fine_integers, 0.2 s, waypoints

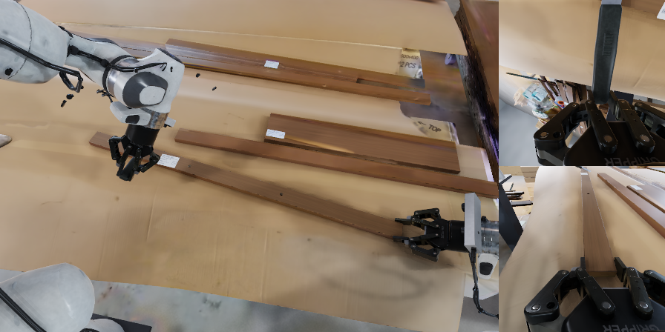R 421 -330 22, 14 89 -44, 99 -16 0, 49. L 412 410 92, -52 37 -77, -6 -91 -40, 27. Camera 6 -20 812, 56 12 -82, 20 -98 -1
42064,-33012,2247,-16818,-14299,-10428,4858,41215,41031,9246,-26201,-718,7501,2747

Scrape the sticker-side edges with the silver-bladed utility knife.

42064,-33013,2247,-16807,-14305,-10443,870,42162,45289,9092,-25625,-920,8168,4
